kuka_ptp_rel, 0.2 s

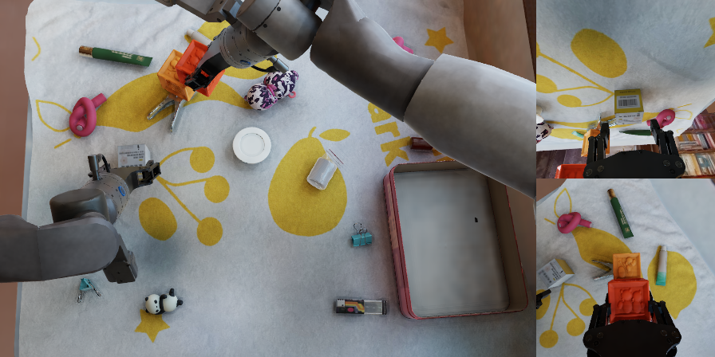R joints 70 11 -87 -64 63 52 11, 518 91 135, 23 43 -87, 88 -48 0, 47. L joints -67 58 112 -119 66 5 -60, 373 208 69, 50 4 -87, -9 100 -1, 62. Camera 154 9 846, 25 -3 -97, -1 -100 2

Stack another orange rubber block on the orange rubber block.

R: PTP_REL {A1 0.98, A2 -4.79, A3 -0.99, A4 6.73, A5 -0.81, A6 -1.17, A7 2.47}
R: GRIP(39.1)
L: PTP_REL {A1 0.91, A2 -1.80, A3 -0.01, A4 2.60, A5 0.00, A6 0.42, A7 0.59}
L: GRIP(60.4)
